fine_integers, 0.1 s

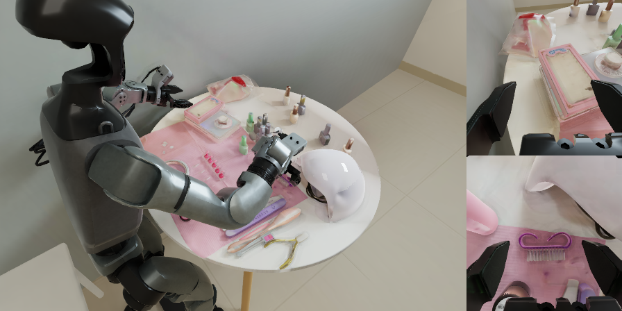R 370 -155 31, 51 0 -86, 1 -100 1, 79. L 307 248 84, 89 -16 -42, -17 -98 1, 81. Camera -37 -431 626, 42 52 -74, 78 -63 0
37030,-15507,3139,30226,110,8367,7858,30695,24835,8362,25522,-2114,16340,8096

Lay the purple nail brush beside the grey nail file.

37457,-15602,2425,30199,155,8411,7926,30682,24863,8378,25517,-2136,16352,8178
